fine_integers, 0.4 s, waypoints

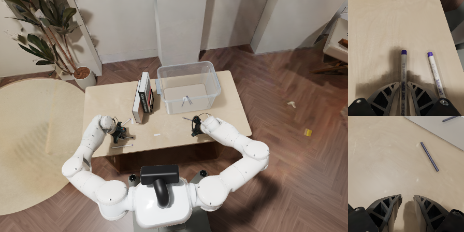R 474 -209 62, 35 32 -88, 67 -74 0, 24. L 457 268 34, 1 -33 -95, -99 14 -5, 9. Camera -114 -45 1360, 47 -2 -88, -6 -100 0
47392,-20920,6178,-26940,-10364,-6758,2435,45667,26824,3392,18976,-22011,3735,918

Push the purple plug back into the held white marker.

47707,-32958,6178,-28688,-6345,-7461,2418,45735,28022,1392,18995,-21653,3126,0
